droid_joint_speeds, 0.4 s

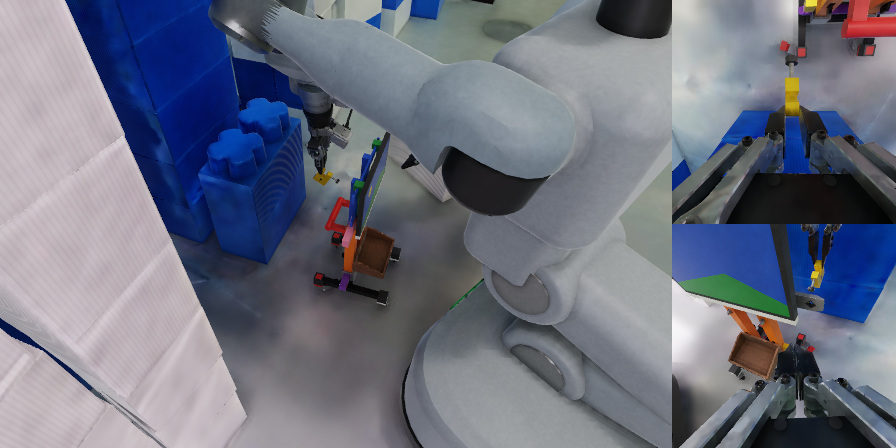R joints 40 27 -127 121 70 14 3, 345 -97 311, 38 71 -60, 83 -54 -11, 2. L joints -38 -79 105 -76 -21 -7 52, 504 40 275, -1 -2 -100, -49 87 -1, 13. Camera -143 566 1000, 50 -44 -75, -66 -75 0

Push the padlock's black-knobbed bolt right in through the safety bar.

[0.00, 0.00, 0.00, 0.00, 0.00, 0.00, 0.00, 0.99, 0.25, -0.02, -0.37, 0.25, -0.16, -0.19, 0.34, 1.00]
